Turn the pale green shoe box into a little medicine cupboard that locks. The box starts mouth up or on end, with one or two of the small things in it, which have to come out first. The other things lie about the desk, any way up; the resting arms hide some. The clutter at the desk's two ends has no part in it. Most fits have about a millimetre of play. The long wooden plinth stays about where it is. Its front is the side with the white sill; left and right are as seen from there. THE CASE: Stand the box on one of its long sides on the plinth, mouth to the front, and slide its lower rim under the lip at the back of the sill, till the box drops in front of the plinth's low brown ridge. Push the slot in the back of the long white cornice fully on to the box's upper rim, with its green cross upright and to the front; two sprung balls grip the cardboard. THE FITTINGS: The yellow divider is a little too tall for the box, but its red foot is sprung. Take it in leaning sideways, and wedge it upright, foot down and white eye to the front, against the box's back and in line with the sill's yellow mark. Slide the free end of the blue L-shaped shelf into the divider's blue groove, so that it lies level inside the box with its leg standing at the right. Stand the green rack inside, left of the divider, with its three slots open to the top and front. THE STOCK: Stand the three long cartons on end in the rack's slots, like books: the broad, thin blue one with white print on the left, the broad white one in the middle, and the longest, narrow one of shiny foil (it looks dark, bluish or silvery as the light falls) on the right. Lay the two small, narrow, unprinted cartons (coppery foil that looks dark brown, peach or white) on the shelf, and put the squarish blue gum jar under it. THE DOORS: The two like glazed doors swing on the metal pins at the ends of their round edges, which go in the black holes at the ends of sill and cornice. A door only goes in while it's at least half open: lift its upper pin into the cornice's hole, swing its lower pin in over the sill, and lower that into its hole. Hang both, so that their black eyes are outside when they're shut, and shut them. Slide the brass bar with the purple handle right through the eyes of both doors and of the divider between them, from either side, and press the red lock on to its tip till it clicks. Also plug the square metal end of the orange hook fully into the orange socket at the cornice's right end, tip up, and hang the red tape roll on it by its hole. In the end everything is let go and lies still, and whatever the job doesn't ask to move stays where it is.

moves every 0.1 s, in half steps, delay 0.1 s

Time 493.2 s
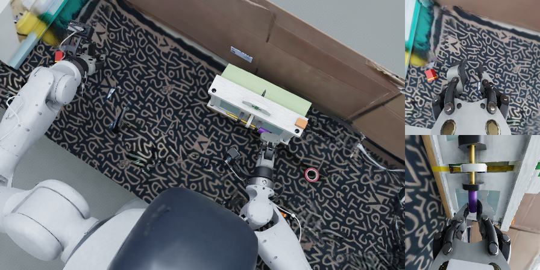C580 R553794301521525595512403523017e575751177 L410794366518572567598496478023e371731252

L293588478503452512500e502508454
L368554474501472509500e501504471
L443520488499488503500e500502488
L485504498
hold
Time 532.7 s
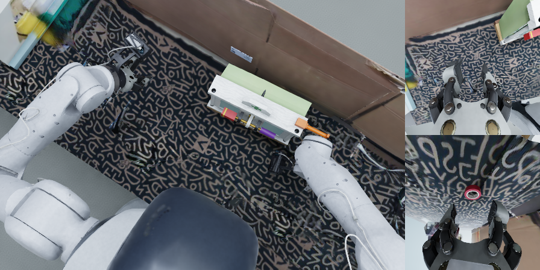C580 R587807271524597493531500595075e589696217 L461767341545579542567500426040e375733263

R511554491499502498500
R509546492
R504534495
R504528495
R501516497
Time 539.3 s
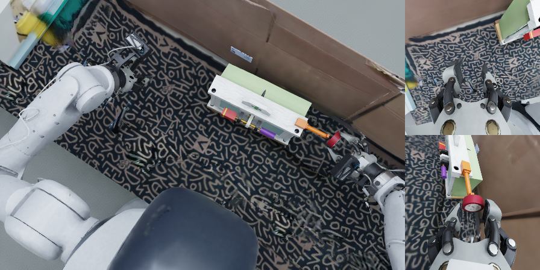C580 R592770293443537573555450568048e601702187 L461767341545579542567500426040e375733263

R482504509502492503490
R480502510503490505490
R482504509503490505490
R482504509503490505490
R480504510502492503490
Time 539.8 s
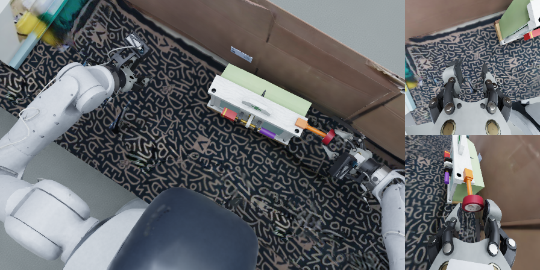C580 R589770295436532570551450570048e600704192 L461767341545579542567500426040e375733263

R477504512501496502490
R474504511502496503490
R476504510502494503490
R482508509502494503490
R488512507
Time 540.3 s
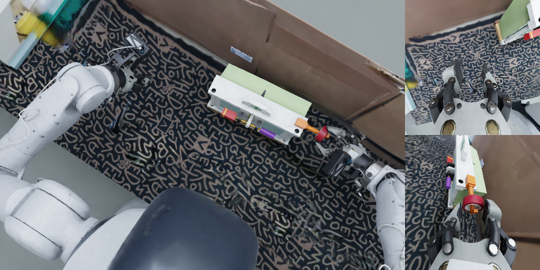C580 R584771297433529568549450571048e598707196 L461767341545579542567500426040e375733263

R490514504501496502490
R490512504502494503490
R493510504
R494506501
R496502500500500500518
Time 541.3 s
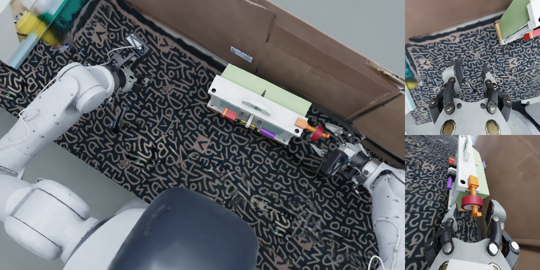C580 R583773298430528566548450572064e597709198 L461767341545579542567500426040e375733263

hold
R509496492
R521492485
R532488476
R534490474
R525492480
R520494483
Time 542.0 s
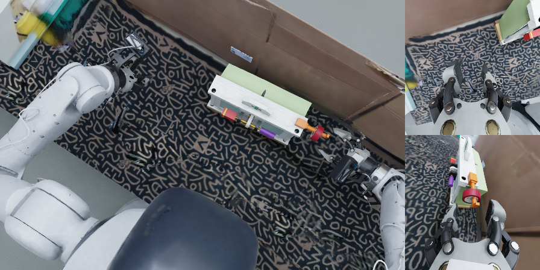C580 R589771293430528566548450572064e598708196 L461767341545579542567500426040e375733263

R517494485
R515496486
R513496487
R511496488
R511496491
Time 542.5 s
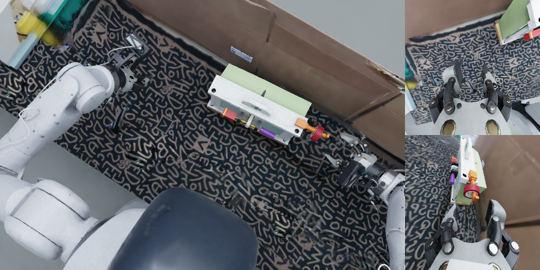C580 R592769290430528566548450572064e599707194 L461767341545579542567500426040e375733263

R511496491
R511498491
R507500493
R503500498
hold
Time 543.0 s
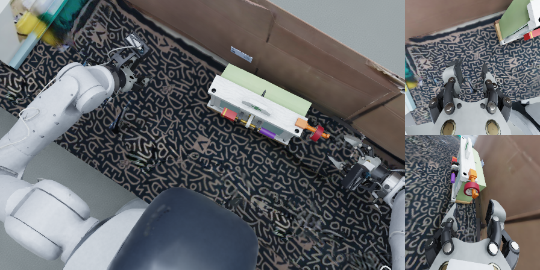C580 R594769288430528566548450572064e599706193 L461767341545579542567500426040e375733263

hold
hold
hold
hold
hold
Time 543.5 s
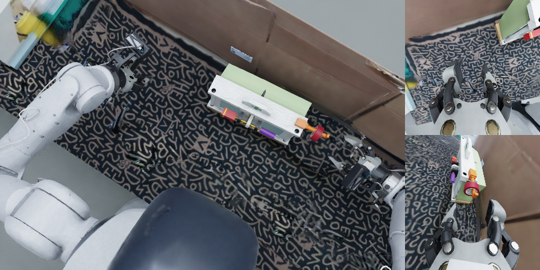C580 R594769288430528566548450572064e599706193 L461767341545579542567500426040e375733263

hold
hold
hold
hold
hold
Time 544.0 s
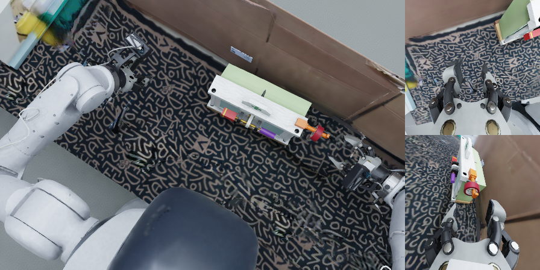C580 R594769288430528566548450572064e599706193 L461767341545579542567500426040e375733263

hold
hold
hold
hold
hold
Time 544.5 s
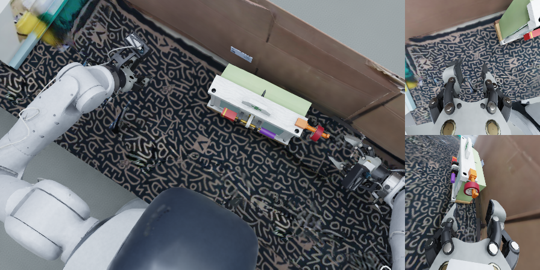C580 R594769288430528566548450572064e599706193 L461767341545579542567500426040e375733263

done
